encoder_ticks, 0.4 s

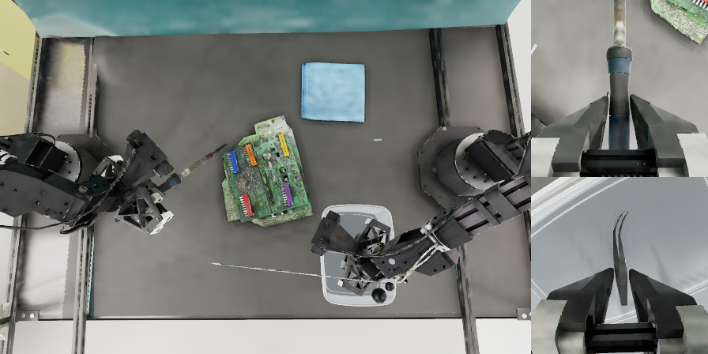R joints 38 11 37 -3 41 67, -191 -200 16, 1 4 -100, 89 -46 -1, 10. L joints -28 -20 43 -159 -64 100, -58 212 150, 23 -24 -94, -73 -68 0, 18. Camera -158 -16 813, 19 2 -98, -1 -100 -2
2481,2175,2466,2019,2520,2811,10,1725,1815,2538,242,1321,3180,18

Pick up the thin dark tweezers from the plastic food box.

2479,2081,2427,2024,2653,2802,0,1725,1815,2538,242,1321,3180,0
